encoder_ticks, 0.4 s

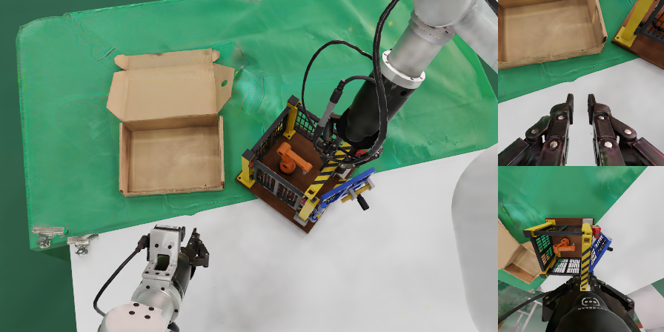R joints 106 8 -163 35 -82 94 -19, 386 -8 214, -32 37 -87, -73 -68 -2, 18. L joints 63 -99 60 -123 -162 -32 -9, 317 284 124, 55 -14 -82, -25 -97 0, 17. Camera 148 184 988, 33 -5 -94, -15 -99 0
3256,2145,196,2441,1117,3113,1829,18,2768,920,2726,652,207,1683,1948,17

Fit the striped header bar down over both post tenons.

3252,2146,193,2452,1109,3119,1834,0,2768,920,2726,652,207,1683,1948,17
